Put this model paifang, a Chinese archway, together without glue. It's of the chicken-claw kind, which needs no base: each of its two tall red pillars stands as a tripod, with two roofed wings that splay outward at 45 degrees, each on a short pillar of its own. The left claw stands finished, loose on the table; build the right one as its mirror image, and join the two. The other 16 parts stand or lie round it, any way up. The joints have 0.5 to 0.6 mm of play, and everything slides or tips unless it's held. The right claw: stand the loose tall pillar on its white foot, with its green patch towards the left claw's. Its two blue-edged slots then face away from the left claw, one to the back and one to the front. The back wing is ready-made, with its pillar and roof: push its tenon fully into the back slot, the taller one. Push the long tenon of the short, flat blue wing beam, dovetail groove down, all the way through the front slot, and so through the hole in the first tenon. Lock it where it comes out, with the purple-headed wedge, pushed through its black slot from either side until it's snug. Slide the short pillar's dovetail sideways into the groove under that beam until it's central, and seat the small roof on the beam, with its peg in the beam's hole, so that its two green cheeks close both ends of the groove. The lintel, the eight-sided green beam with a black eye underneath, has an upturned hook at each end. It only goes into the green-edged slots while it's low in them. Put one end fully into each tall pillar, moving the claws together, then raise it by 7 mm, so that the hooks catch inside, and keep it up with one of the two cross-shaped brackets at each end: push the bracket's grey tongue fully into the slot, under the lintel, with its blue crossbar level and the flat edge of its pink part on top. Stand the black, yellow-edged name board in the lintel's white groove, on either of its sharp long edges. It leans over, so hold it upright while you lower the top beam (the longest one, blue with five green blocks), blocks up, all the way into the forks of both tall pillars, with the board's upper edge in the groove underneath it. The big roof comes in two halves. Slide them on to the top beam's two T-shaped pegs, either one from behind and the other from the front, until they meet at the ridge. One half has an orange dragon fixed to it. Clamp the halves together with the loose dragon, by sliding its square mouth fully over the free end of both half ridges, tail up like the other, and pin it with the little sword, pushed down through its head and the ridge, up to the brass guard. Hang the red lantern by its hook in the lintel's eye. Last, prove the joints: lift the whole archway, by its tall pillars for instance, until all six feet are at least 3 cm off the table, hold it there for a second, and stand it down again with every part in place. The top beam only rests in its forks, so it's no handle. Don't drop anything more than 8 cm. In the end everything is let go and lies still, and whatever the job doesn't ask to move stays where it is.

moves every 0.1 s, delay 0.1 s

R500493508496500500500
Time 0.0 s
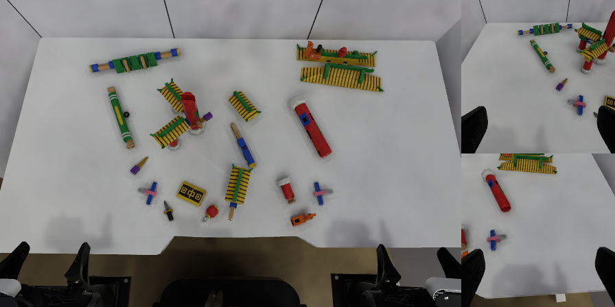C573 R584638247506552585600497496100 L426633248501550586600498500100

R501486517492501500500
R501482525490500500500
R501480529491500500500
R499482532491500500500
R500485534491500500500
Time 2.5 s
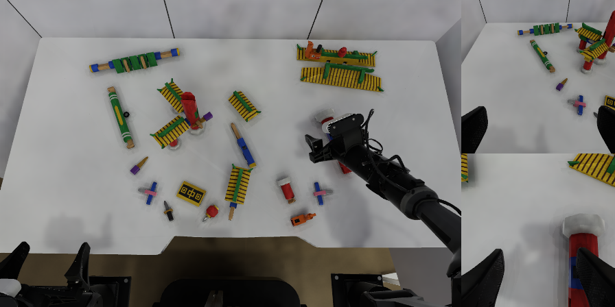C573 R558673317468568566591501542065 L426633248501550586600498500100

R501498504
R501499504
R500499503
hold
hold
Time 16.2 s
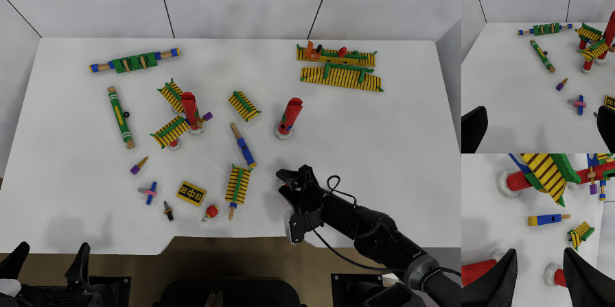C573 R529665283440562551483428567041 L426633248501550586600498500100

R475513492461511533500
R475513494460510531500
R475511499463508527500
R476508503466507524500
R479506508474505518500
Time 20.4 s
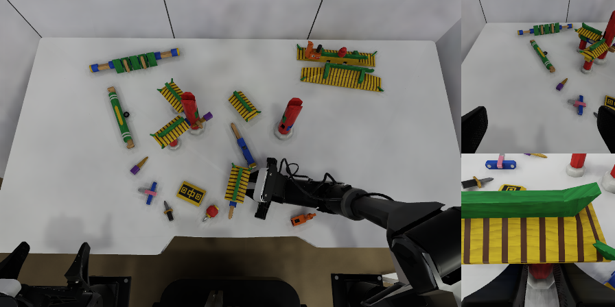C573 R505679284415549520523500597022 L426633248501550586600498500100

R500501498
R500501499
hold
R501493499 L500495510496500500500
R501485499 L499489519491500501500
R517477501502505500490 L499485528489500501500
R532468506504511502490 L500483533490500501500
R549461517507518503490 L501486536491500500500
R559458525509523504490 L502488538492500500500
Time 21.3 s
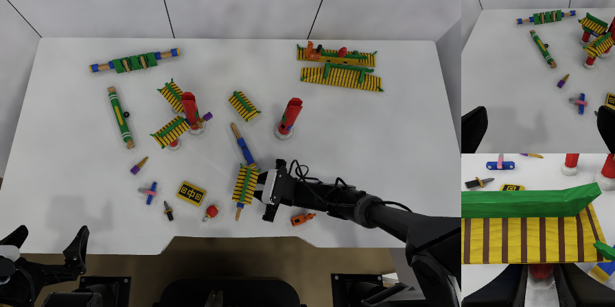C573 R514673284418549528531499595022 L425630257500564577600500501100

R564460531509525503490 L502491539492500500500
R565463535509526502490 L502494540492500500500
R565468540508525502490 L502498540492500500500
R565471544507524501490 L501500540493500500500
R562478549505522501490 L518493535497507499493
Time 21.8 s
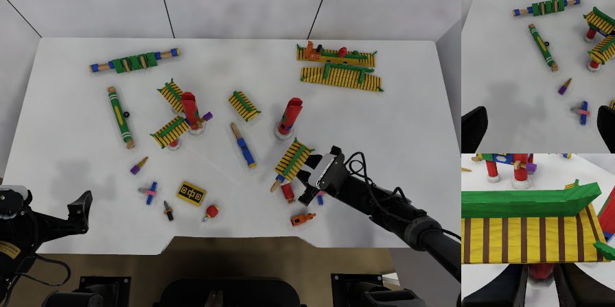C573 R539663297431545557560492580022 L426630271500574567600500500100

R560481555504520501490 L535484530502515497493
R553492562501516501490 L556483530505524495490
R546504565498512502490 L568487533506529493493
R531517567496507502490 L576494535507533493491
R520525566496503502490 L578498536507534493494
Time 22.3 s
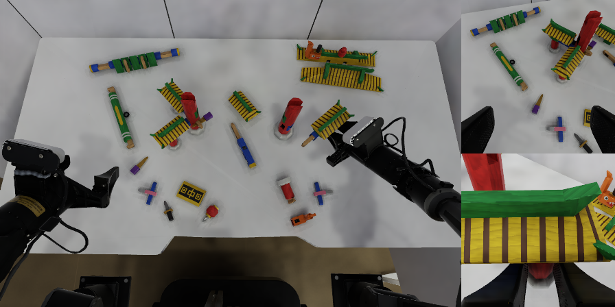C573 R561664323446545571577494563022 L446627285524573564595496468084

R505529557496499502490 L578501536508534493490
R495529548497497502490 L578504535508533493493
R489522533498497502490 L577508535508533493490
R484515523499496501490 L576509534508533492493
R486503512 L575512533508533492490
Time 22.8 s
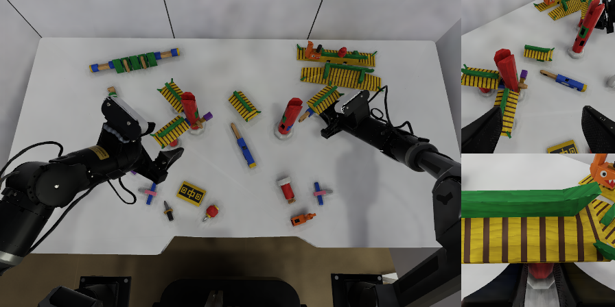C573 R561679339443550566576501565022 L475632298555567549571492430070

R489499504 L575515532507533492493
R494499500 L574518530507533493500
R497499500 L574521526506533493500
L573525522505533493500
L571527521505533493500
